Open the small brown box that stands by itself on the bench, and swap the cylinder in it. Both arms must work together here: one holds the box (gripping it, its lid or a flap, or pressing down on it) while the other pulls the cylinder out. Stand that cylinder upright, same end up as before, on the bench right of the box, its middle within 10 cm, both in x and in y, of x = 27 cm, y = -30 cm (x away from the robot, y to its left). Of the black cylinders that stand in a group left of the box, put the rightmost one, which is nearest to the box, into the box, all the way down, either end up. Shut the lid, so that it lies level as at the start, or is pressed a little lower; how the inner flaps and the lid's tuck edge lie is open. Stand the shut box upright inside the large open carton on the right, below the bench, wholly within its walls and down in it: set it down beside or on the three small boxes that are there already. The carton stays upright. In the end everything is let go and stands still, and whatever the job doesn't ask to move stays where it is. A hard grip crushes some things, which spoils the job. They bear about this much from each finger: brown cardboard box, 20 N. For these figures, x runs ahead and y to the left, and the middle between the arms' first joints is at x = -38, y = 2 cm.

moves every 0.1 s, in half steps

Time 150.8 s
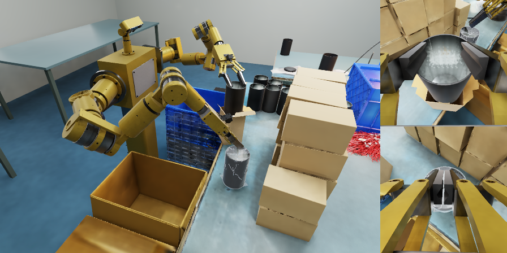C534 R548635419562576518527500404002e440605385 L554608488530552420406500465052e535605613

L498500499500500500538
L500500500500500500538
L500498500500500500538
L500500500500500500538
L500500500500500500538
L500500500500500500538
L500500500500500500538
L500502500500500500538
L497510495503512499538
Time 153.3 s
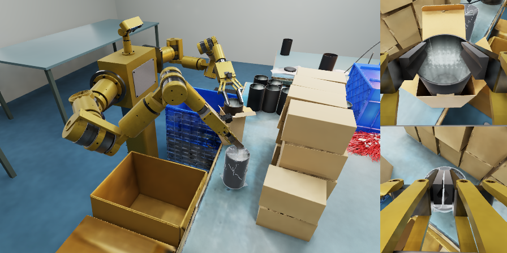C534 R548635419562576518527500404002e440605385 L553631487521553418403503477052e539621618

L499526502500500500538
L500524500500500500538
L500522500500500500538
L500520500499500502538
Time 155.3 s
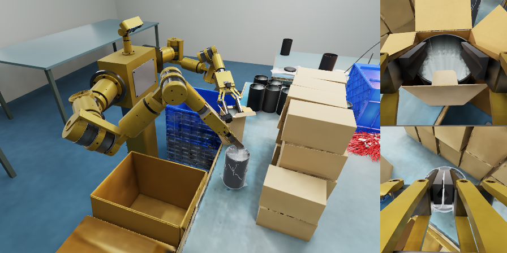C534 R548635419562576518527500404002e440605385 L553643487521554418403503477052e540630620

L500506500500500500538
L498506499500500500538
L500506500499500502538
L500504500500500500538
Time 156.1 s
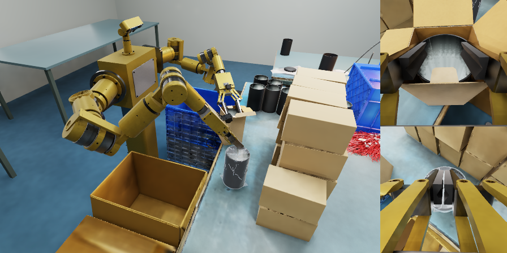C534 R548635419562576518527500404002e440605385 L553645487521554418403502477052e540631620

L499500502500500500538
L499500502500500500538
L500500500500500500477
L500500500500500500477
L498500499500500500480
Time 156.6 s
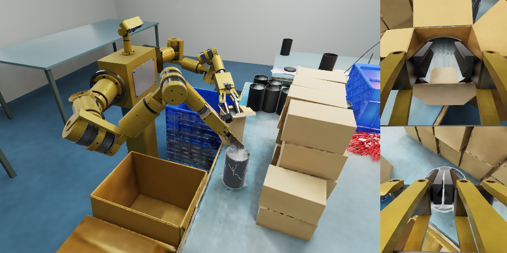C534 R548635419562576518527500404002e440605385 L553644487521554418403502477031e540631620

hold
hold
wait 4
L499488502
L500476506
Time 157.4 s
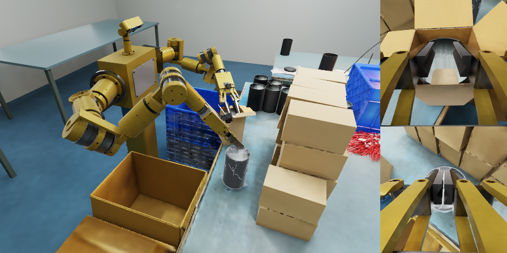C534 R548635419562576518527500404002e440605385 L553644487521554418403503477029e540631620

L500470506
L500470506
L499470504
L499470504
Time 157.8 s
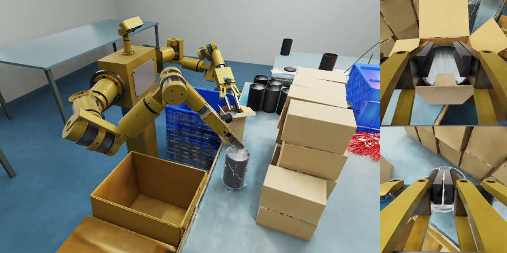C534 R548635419562576518527500404002e440605385 L553638488521554418403503477029e541627620

L498470506
L500470506
L498468506
L498470506
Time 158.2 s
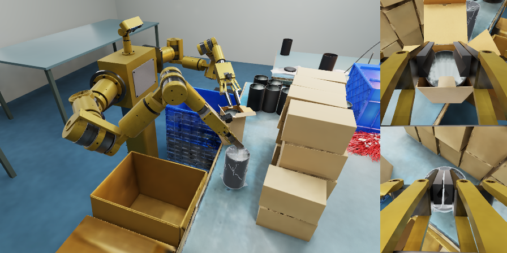C534 R548635419562576518527500404002e440605385 L553631490521554418403502476029e541623620

L499482502
L500494500
hold
hold
L502492520499500502500e506506513
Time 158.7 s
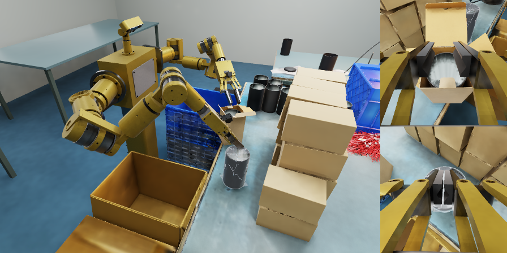C534 R548635419562576518527500404002e440605385 L553630491521553418403502476029e542622622

L505476571498502506500e522514541
L508456632497504509500e536524574
L521444680496502507500e541532596
L533446697494498498500e537534603
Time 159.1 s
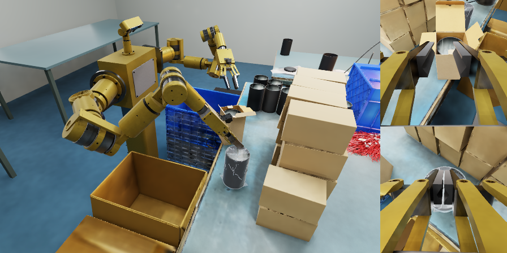C534 R548635419562576518527500404002e440605385 L554621520517553417402497478029e548626635

L533456678494496494500e526530591
L524474618494496494500e515522562
L514492547e506510527
L505498510
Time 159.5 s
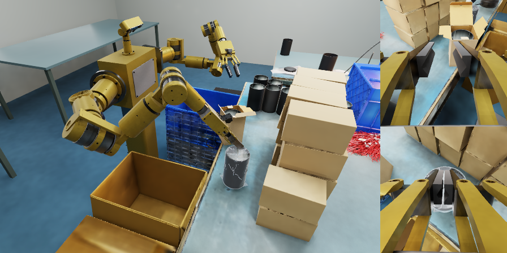C534 R548635419562576518527500404002e440605385 L559617541521550416403499476029e551630647

hold
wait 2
R499500502e502500501
R501500504502504501500e502500501
R502500507504506501500e501498503
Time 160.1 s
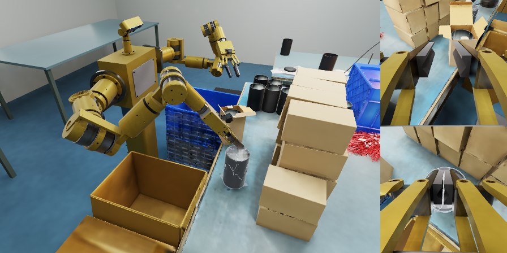C534 R548635419562576517524502403002e440605385 L559617541521550416403500476029e551630647

R501498511506508502500e502498501
R499498515510512501500e504500501
R501498517512514502500e504500501
R499500516511516504500e505498504
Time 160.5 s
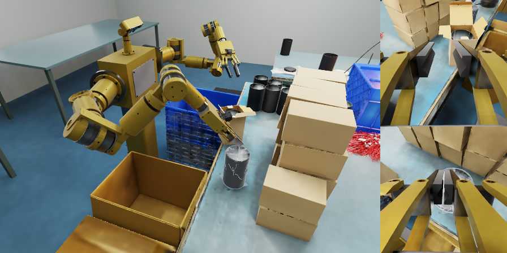C534 R548635421563576517514510402002e441605385 L559617541521550416403500476029e551630647

R499496523514518503500e505498504
R500496525516520503500e505500504
R500498525518522504500e505500504
R499498529518522502500e505500504
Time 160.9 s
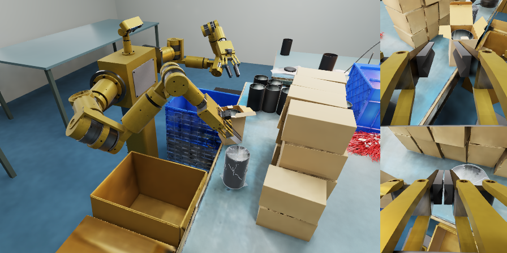C534 R548634427564575517497524403002e442605386 L559617541521550416403500476029e551630647

R497498528518524502500e505500504
R497500528520526505500e507498504
R497498533521526505500e506496506
R497498535522526503500e507498504
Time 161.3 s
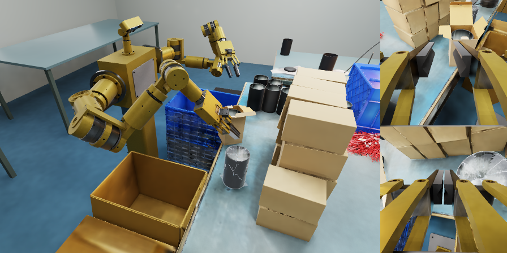C534 R547634433564575516476539411002e444604387 L559617541521550416403500476029e551630647

R495498532523526501500e505500504
R495498532524526504500e505500504
R495498532522526503500e508498507
R495498534522526503500e506498506
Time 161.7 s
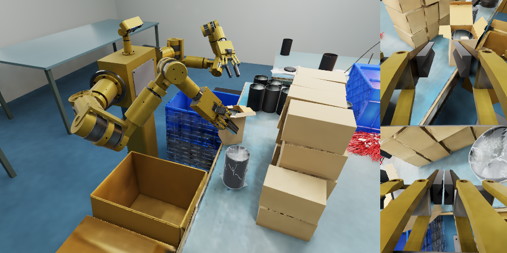C534 R547634440566573516458554427002e445604388 L559617541521550416403500476029e551630647

R493500533524524504500e507498504
R494500532522524503500e505500504
R492502529522524503500e507498504
R492500531522522503500e505500504
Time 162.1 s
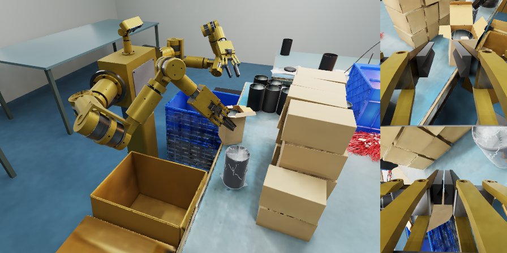C534 R545634447567573516444564448002e446603389 L559617541521550416403500476029e551630647

R493500527520522503500e505498504
R493500527518520502500e505498504
R494500525518518502500e505500504
R495500521518516502500e503500503
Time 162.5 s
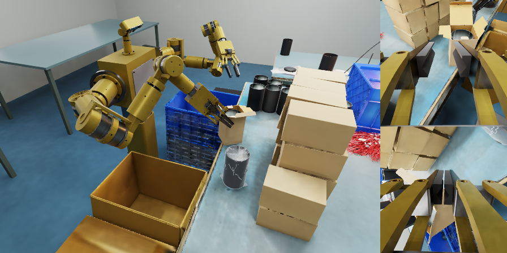C534 R544634452568571517436569467002e447603390 L559617541521550416403500476029e551630647

R494502519516514501500e503500503
R494502517512514502500e505498504
R496502513510512501500e504496506
R496498513508508501500e503498503
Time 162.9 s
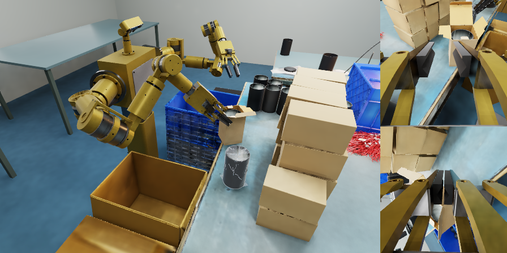C534 R543634456569571517432571481002e448603391 L559617541521550416403500476029e551630647

R496500507506506502500e503500503
R500498506e502500501
Re500500500
hold
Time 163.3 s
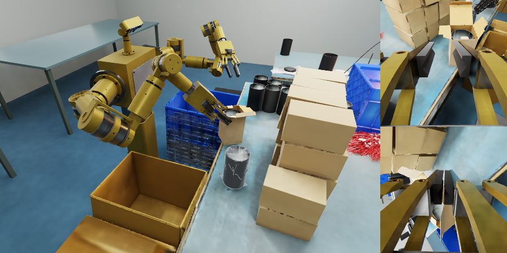C534 R542634457569570517432571483002e448603391 L559617541521550416403500476029e551630647

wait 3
R508508503
R516518503
R518522504
R517524506
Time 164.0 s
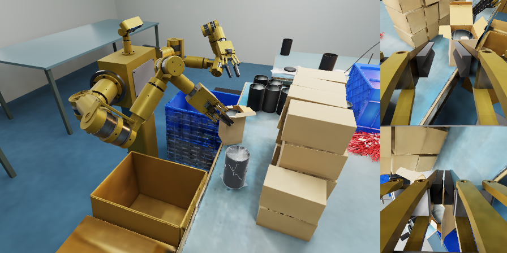C534 R545636457570570517432572483002e449604392 L559617541521550416403500476029e551630647

R517522506
R517522506
R517522506
R517522506
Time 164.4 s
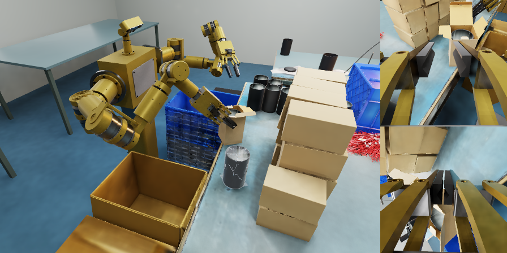C534 R549640459569570517432572483002e451606393 L559617541521550416403500476029e551630647

R518522504
R518522504
R508502509
R498484512
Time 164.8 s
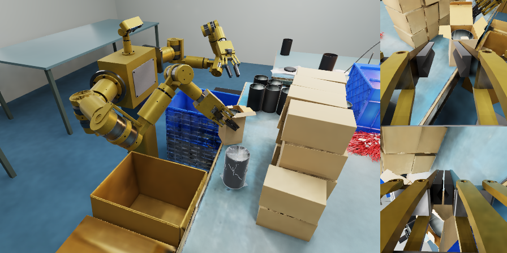C534 R552643460569571517432571483002e453607394 L559617541521550416403500476029e551630647

R498474512
R498472512
R498476512
R498476512
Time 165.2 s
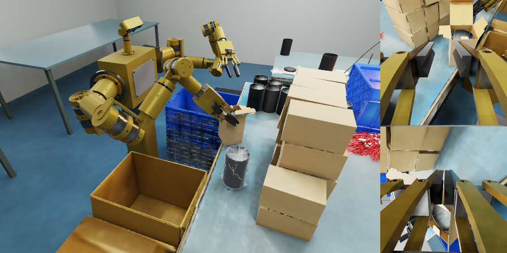C534 R551639462569571517432571483002e454605396 L559617541521550416403500476029e551630647

R497476514
R497474516
R497474516
R498480512
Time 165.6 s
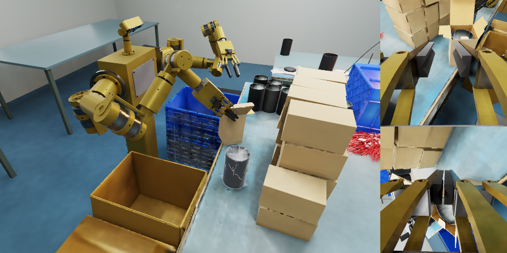C534 R551634465569571517432571483002e456601399 L559617541521550416403500476029e551630647

R498480512
R497478516
R498476518
R496476518
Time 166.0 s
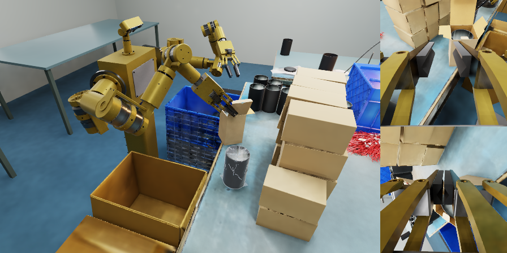C534 R550629468569571517432571483002e458599402 L559617541521550416403500476029e551630647

R496478518
R495480520
R494482523
R496482524
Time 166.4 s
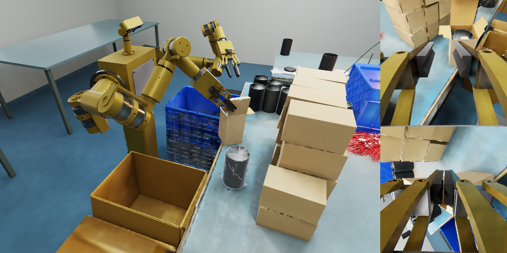C534 R549626472569571517431571483002e459596405 L559617541521550416403500476029e551630647

R496482524
R495484521
R494488523
R493492527
